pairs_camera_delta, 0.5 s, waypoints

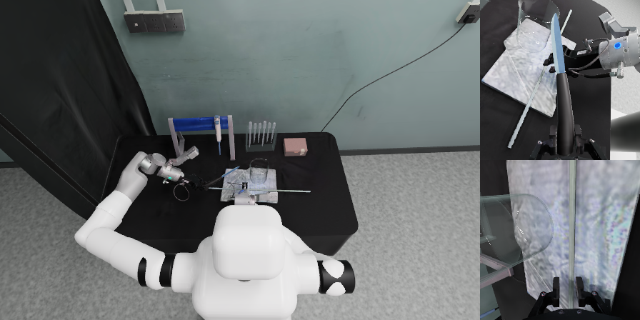R 24 143 1315, 3 -9 100, -3 100 9, 21. L -157 114 1202, 77 37 52, 27 55 -79, 23. Camera 1222, 0 -54 -84

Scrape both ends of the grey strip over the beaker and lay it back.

R: position x=+56 y=-3 z=-44 rotation rx=+13.5 ry=+0.1 rz=-0.6 grip=+1 | L: position x=+34 y=+8 z=+22 rotation rx=+10.5 ry=-3.0 rz=+10.4 grip=-11
